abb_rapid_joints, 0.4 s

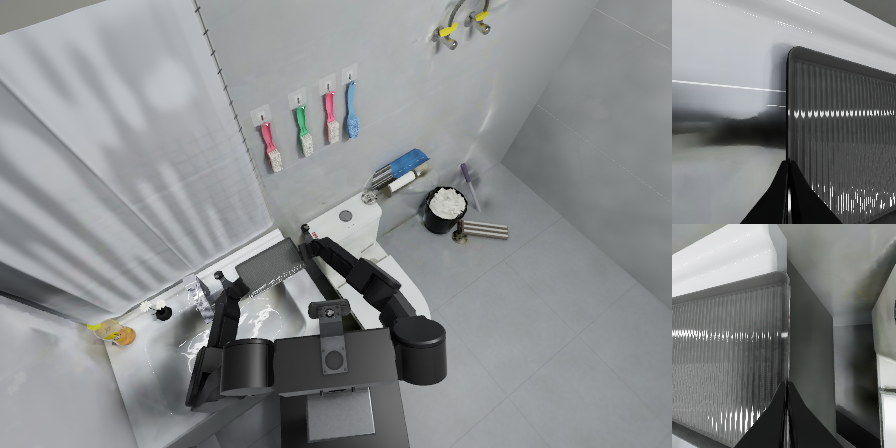R joints -40 -4 52 -43 -58 -2 43, 517 107 20, 24 57 -79, 41 -79 -44, 2. L joints -2 -31 -8 90 65 27 -38, 395 350 22, 60 -13 -79, 41 -80 45, 2. Camera -119 -8 1383, 49 -3 -87, -10 -100 -2
T_ROB_R: MoveAbsJ [-39.8,-3.6,52.3,-43.1,-57.9,-2.0,43.0], vmax, fine, tool0;
T_ROB_R: g_MoveTo 2.1;
T_ROB_L: MoveAbsJ [-2.5,-31.5,-8.3,90.2,64.8,26.5,-38.5], vmax, fine, tool0;
T_ROB_L: g_MoveTo 2.3;

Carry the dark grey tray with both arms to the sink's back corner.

T_ROB_R: MoveAbsJ [-41.5,-4.0,55.1,-40.4,-61.0,-1.5,41.5], vmax, fine, tool0;
T_ROB_R: g_MoveTo 0.0;
T_ROB_L: MoveAbsJ [-1.9,-31.3,-8.2,88.9,65.1,25.8,-38.0], vmax, fine, tool0;
T_ROB_L: g_MoveTo 0.0;
